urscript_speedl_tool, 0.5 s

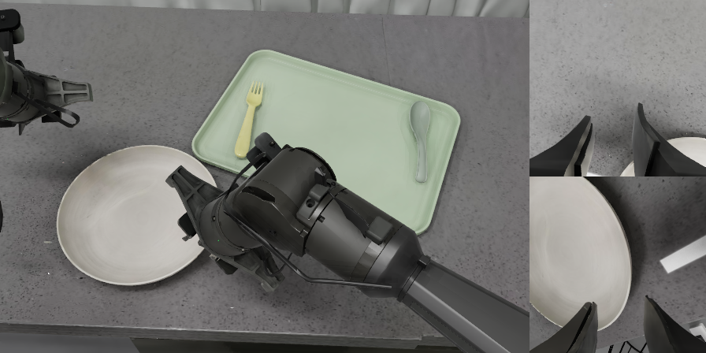R -65 531 280, -38 88 29, 68 48 -56, 32. L -286 491 450, -12 80 59, 99 3 16, 29. Camera 638, 0 82 57, 100 0 0

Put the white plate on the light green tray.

speedl(in_tool([0.002, 0.001, 0.000, 0.00, 0.00, 0.00]), a=5) # right
rq_move(172) # right
speedl(in_tool([0.000, -0.001, -0.003, 0.00, 0.00, -0.01]), a=5) # left
rq_move(178) # left
